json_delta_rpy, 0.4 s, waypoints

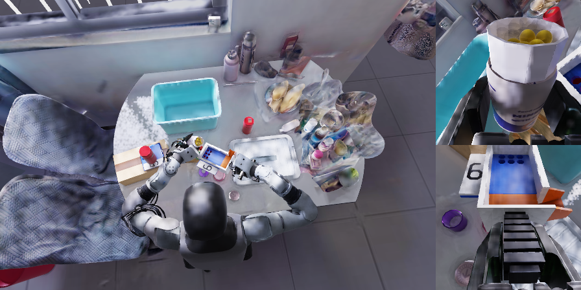R 249 -101 157, 45 63 -63, 84 -55 4, 22. L 360 49 195, 75 -60 -28, -63 -51 -59, 46. Camera -21 -20 1068, 37 -2 -93, -8 -100 -1

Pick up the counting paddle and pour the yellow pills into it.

{"right": {"position": {"x": 0.4, "y": -0.5, "z": -0.1}, "rotation": {"roll": 0.1, "pitch": -0.9, "yaw": -0.5}, "grip": 0.00}, "left": {"position": {"x": 1.1, "y": -0.5, "z": -8.0}, "rotation": {"roll": 5.8, "pitch": -2.8, "yaw": -2.3}, "grip": 0.00}}
